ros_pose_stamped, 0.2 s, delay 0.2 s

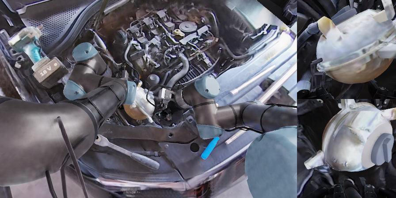R 535 58 -70, 7 45 -89, 99 -15 0, 32. L 576 221 -68, -19 -33 -92, -98 2 19, 70. Camera 218 113 793, 39 -1 -92, 1 -100 1
right_pose: {position: {x: 0.5355, y: 0.0578, z: -0.0703}, orientation: {x: -0.737, y: -0.634, z: -0.180, w: 0.153}}
right_gripper: {position: 0.0315}
left_pose: {position: {x: 0.5763, y: 0.2214, z: -0.0680}, orientation: {x: 0.698, y: -0.689, z: 0.051, w: 0.188}}
left_gripper: {position: 0.0704}

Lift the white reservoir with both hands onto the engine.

right_pose: {position: {x: 0.5357, y: 0.0620, z: -0.0795}, orientation: {x: -0.737, y: -0.634, z: -0.178, w: 0.153}}
left_pose: {position: {x: 0.5738, y: 0.2176, z: -0.0762}, orientation: {x: 0.696, y: -0.690, z: 0.050, w: 0.189}}
left_gripper: {position: 0.0706}
